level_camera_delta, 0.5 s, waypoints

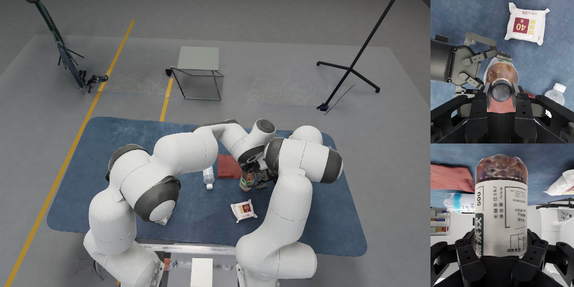R 190 1063 503, -96 25 -15, 15 1 -99, 63. L 192 958 502, -1 100 0, -91 -1 -41, 27. Camera 1162, 2 83 56, 100 -3 0

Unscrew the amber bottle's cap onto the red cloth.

R498503496499501500467 L500499501500388499473
